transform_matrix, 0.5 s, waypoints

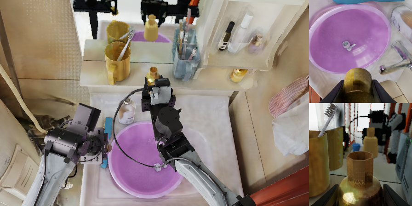R 483 -45 354, 99 14 6, 14 -99 5, 47. L 301 105 246, 28 -33 -90, 95 -1 30, 29. Camera -8 28 1058, 50 -9 -86, -3 -100 9
right matrix: -0.067 0.137 0.988 0.483 0.046 -0.989 0.140 -0.045 0.997 0.055 0.060 0.354; gripper: 0.047
left matrix: 0.111 0.954 0.279 0.301 0.945 -0.014 -0.326 0.105 -0.307 0.300 -0.903 0.246; gripper: 0.029

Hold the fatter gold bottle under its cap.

right matrix: -0.098 0.139 0.985 0.529 0.004 -0.990 0.140 -0.046 0.995 0.018 0.097 0.364; gripper: 0.036
left matrix: 0.111 0.954 0.279 0.300 0.945 -0.014 -0.326 0.105 -0.308 0.299 -0.903 0.246; gripper: 0.017
